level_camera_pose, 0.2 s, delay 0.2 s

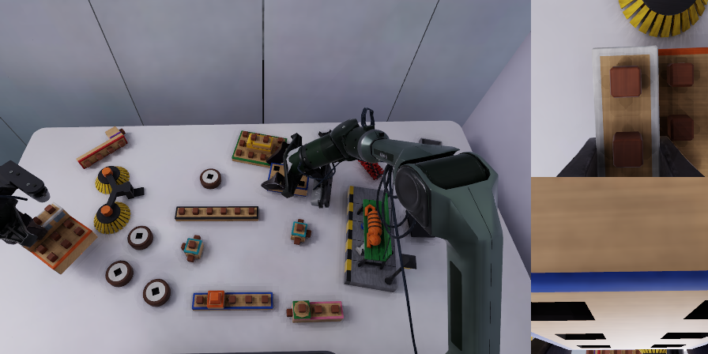R 12 663 450, -70 71 13, -17 1 -98, 63. L -453 600 278, 17 97 19, 85 -5 -52, 31. Camera 704, 0 83 55, 100 0 0
R503666362430571513483501402063 L387650319517597519585495448031

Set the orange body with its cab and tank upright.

R503666362430571513483501402023 L384652312514596523585500448000
